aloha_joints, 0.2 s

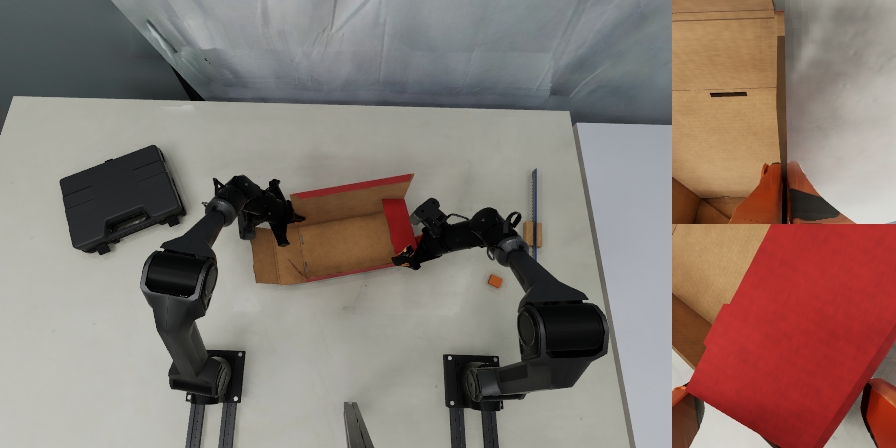R joints 3 102 -51 46 52 -65, 285 -148 80, -2 56 -83, 61 -65 -45, 89. L joints -7 117 -70 -49 51 -77, 365 119 66, 9 -59 -80, 98 20 -3, 2. Camera 60 22 971, 31 0 -95, 2 -100 0
[-0.121, 2.045, -1.230, -0.850, 0.894, -1.350, 0.02, 0.054, 1.773, -0.888, 0.802, 0.905, -1.132, 0.90]

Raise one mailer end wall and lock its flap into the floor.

[-0.139, 2.042, -1.220, -0.860, 0.880, -1.395, 0.00, 0.000, 1.781, -0.835, 0.976, 0.894, -1.070, 0.77]
